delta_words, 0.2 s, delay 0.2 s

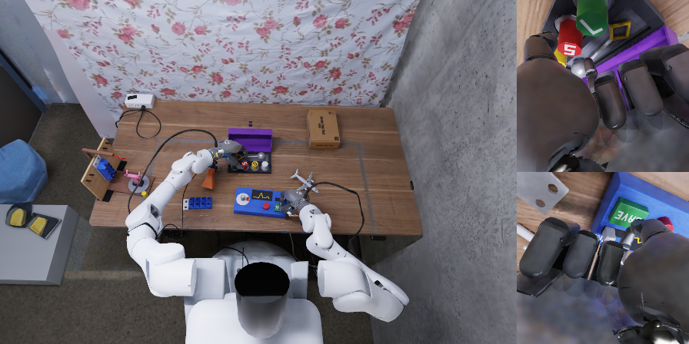R 118 1228 520, -30 95 -8, -27 -17 -95, 0, tips -48 -160 222, -50 -164 224, -21 -142 134, -1 -145 130, 17 -145 120. L -44 1254 753, 25 97 -6, 26 -1 96, 43, tips -79 141 216, -80 195 217, -35 150 115, -16 152 116, 7 158 113. Camera 1306, 2 87 49, 100 -2 0

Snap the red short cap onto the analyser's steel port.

R right 0t500500500i500500500 L right 5 down 15 near 4 tipaway 0 close 19t502505499i502496500l500500500
